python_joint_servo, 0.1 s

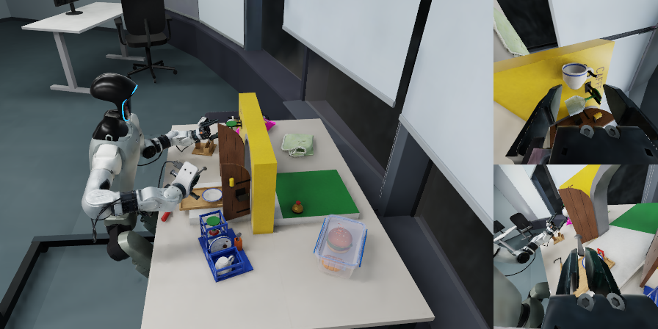R joints -4 -84 0 -14 91 16 46, 272 -137 202, 43 89 -16, 80 -46 -38, 8. L joints -18 23 37 16 -93 40 -28, 358 278 157, 91 -15 39, -41 -12 90, 61. Camera 367 -1108 909, 6 82 -57, 100 -8 0
right.servo_j([-0.077, -1.473, 0.006, -0.245, 1.596, 0.278, 0.808])
right.gripper.move(0.008)
left.servo_j([-0.308, 0.409, 0.644, 0.272, -1.623, 0.698, -0.491])
left.gripper.move(0.061)

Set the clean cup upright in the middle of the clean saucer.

right.gripper.move(0.000)
left.servo_j([-0.326, 0.405, 0.697, 0.276, -1.592, 0.732, -0.487])
left.gripper.move(0.062)
